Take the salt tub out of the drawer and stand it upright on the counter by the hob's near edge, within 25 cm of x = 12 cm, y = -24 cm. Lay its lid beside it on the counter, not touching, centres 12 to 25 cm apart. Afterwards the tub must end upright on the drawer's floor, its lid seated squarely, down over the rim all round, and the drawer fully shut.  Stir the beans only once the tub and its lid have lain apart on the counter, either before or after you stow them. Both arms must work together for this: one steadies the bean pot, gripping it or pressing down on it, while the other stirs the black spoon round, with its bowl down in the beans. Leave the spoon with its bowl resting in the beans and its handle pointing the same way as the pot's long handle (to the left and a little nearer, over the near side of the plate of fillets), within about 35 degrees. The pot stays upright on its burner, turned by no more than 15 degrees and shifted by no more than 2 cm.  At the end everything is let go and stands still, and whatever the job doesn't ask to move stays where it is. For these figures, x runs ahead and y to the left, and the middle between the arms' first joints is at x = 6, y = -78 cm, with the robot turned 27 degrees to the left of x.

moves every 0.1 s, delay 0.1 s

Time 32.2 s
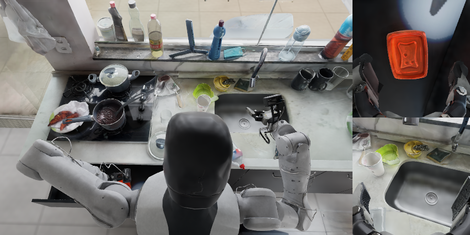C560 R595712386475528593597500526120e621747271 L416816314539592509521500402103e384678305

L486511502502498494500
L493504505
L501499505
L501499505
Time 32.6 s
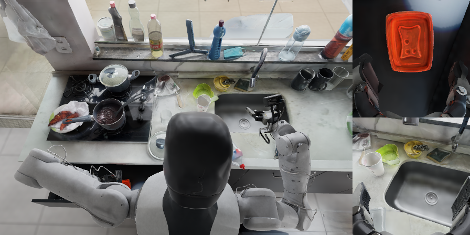C560 R595712386475528593597500526120e621747271 L414818314542590510523500403103e381682301

L501499505
L501499505
L501499504
L501500503
L500500502
hold
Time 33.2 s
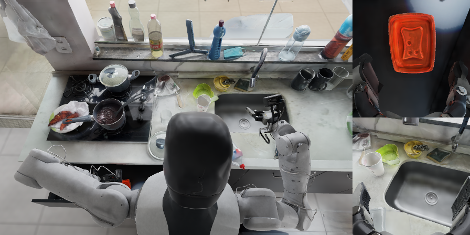C560 R595712386475528593597500526120e621747271 L414817315542590511523501403103e381683301

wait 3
L504511501
L509522501499499501500
L510523500
L510520499
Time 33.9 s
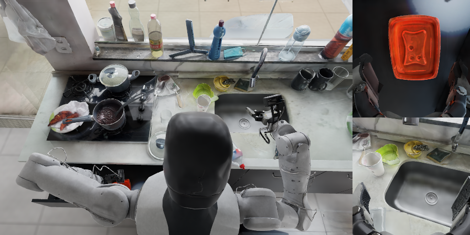C560 R595712386475528593597500526120e621747271 L416824316541590511523501403103e380688300

L507515499
L505512498
L502506499499501500462
L501502499499501500462
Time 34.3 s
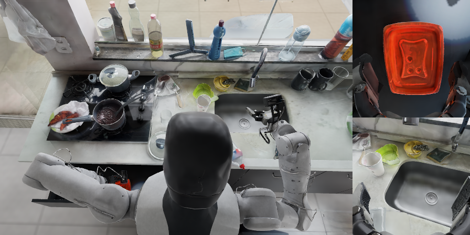C560 R595712386475528593597500526120e621747271 L418828316541590510523501403085e381693302

L501500499500500500474
L501500499500500500488
L501500499500500500488
L501500499500500500488
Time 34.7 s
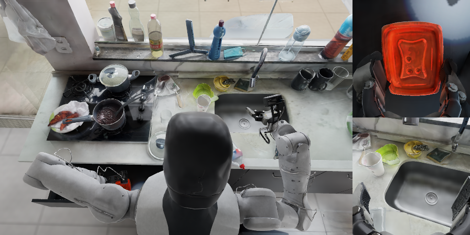C560 R595712386475528593597500526120e621747271 L418828316541590511523501403079e381691301

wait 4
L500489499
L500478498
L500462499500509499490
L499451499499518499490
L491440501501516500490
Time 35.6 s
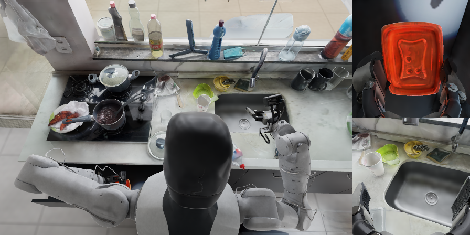C560 R595712386475528593597500526120e621747271 L419815313544590503511499401070e383679299

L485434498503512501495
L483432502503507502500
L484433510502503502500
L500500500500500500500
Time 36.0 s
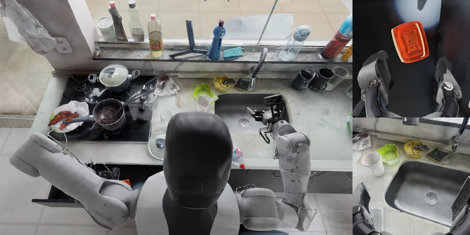C560 R595712386475528593597500526120e621747271 L414788314544590501499502400066e393658305

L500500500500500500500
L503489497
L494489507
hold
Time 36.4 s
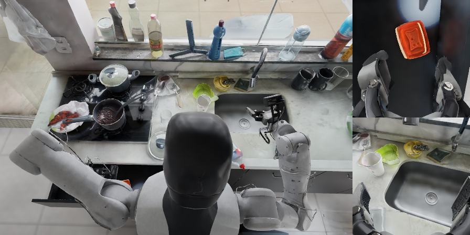C560 R595712386475528593597500526120e621747271 L414788314544590501498501400066e396654305

hold
hold
L502512501502496506531
L504524501504492512531
L511532498503491513520
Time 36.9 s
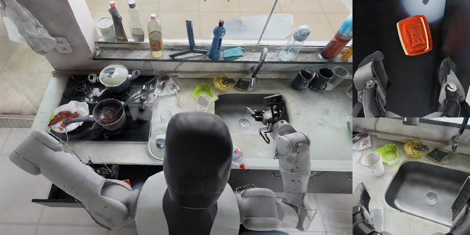C560 R595712386475528593597500526120e621747271 L414795315531595507506506400093e393658305

L512536497503490514505
L512537497503489514500
L512537497502489513500
L510532498501491510500e484544502
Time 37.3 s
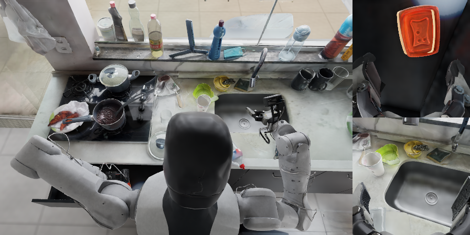C560 R595712386475528593597500526120e621747271 L416810315508599515519513403096e387670305

L508526497500493508500e490539502
L503515497500497504500
L502506499
L499501501
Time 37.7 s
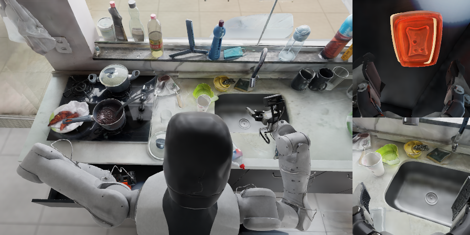C560 R595712386475528593597500526120e621747271 L418815314503599515522514404096e384680305

hold
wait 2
L500513501
L501526501
L500528498
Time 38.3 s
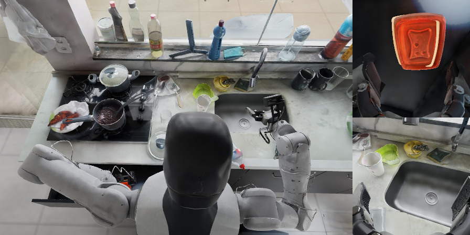C560 R595712386475528593597500526120e621747271 L418820315503599516522515404096e383684305

L501524497
L500518498
L501514498
L500507499500500501469
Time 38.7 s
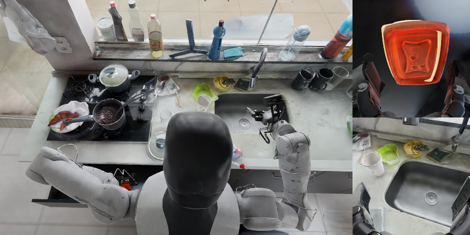C560 R595712386475528593597500526120e621747271 L418828314503599515523514404091e383692307

L500502499500500501469
L500500500500500500480
L501500500500500500490
L501500500500500500490
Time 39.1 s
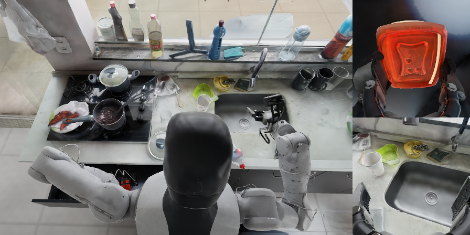C560 R595712386475528593597500526120e621747271 L418828314502599516523515404076e383692307

L501500500500500500490
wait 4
L500487500499502500490
L500473499498503500490
L493458501493512500490
L487449502488521500490
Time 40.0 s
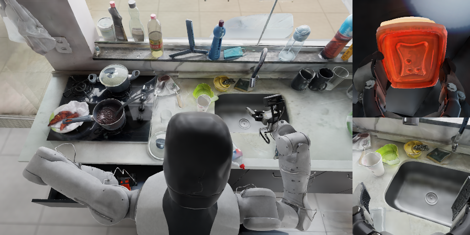C560 R595712386475528593597500526120e621747271 L418819311504600507514507401076e385681305

L481439506493515500490
L479434504497506499490
L480434506
L480435515501500500490
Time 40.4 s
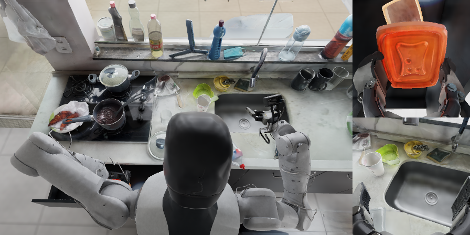C560 R595712386475528593597500526120e621747271 L411791313508600498500498400076e398652303

L482443531
L482450542502501501490
L482464557503502502490e524483501
L483474566502502502490e515497514
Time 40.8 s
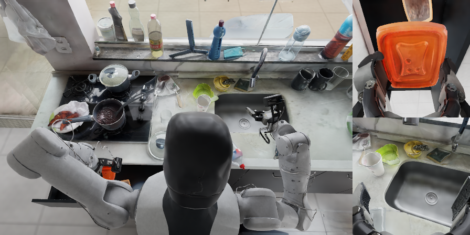C560 R595712386475528593597500526120e621747271 L406774327508600499499499400076e408640301

L486492564501503502490
L488505561501503501490
L493515540
L496519524
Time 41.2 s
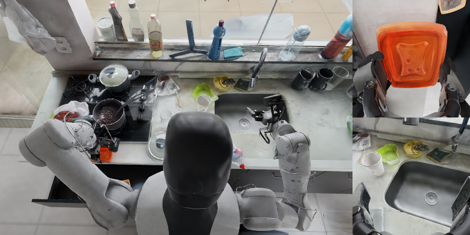C560 R595712386475528593597500526120e621747271 L401774350506600500495500400076e409643309

L499517508
L499513503
L499507501
L499502501
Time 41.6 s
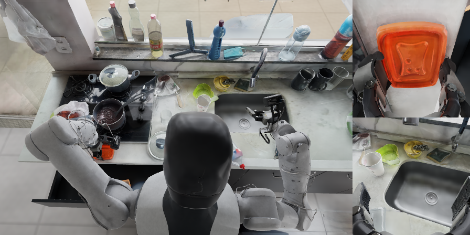C560 R595712386475528593597500526120e621747271 L401779351506600499495499400076e408648314

hold
hold
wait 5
L500500500499500500528
L500500500499500500528
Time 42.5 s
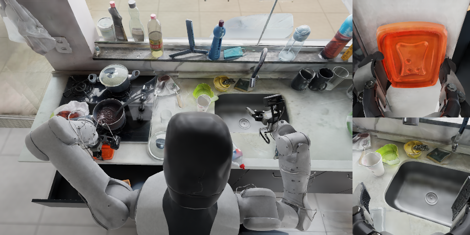C560 R595712386475528593597500526120e621747271 L401779352506600499496499400090e408647313

L502486496499499501517
L504472492498498501500
L510468476496494503500
L516472460494490505500
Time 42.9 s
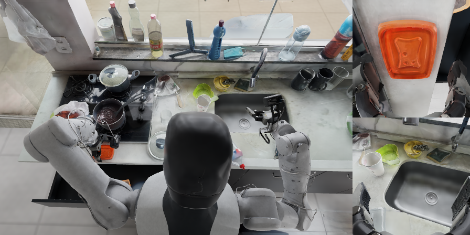C560 R595712386475528593597500526120e621747271 L403771348504600496501496400101e412642310

L520486445491489506500
L521496439490489506500
L521515440491492504500
L520528446493495503500e497508512
